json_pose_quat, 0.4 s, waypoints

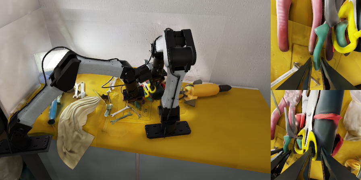R 266 -300 66, 14 6 -99, 29 -96 -2, 26. L 191 -193 17, 22 -19 -96, -3 -98 19, 26. Camera -552 -95 696, 78 -10 -62, -13 -99 0
{"right": {"position": [0.266, -0.300, 0.066], "rotation": [0.022, -0.986, -0.146, -0.074], "gripper": 0.026}, "left": {"position": [0.191, -0.193, 0.017], "rotation": [0.095, 0.989, -0.006, 0.110], "gripper": 0.026}}

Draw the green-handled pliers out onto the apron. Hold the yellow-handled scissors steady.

{"right": {"position": [0.268, -0.299, 0.065], "rotation": [0.022, -0.985, -0.151, -0.077]}, "left": {"position": [0.193, -0.195, 0.016], "rotation": [0.101, 0.989, -0.005, 0.108], "gripper": 0.025}}
